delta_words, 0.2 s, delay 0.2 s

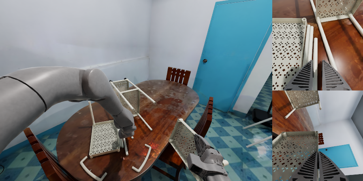R 331 481 412, 16 12 98, 22 -97 8, 2. L -77 699 597, -12 87 48, 97 0 26, 28. Base. Camera 729, 1 45 89, 100 -1 0

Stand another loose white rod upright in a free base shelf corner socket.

R right 0 tipaway 0 close 2 L down 7 away 4 open 1 B500500500
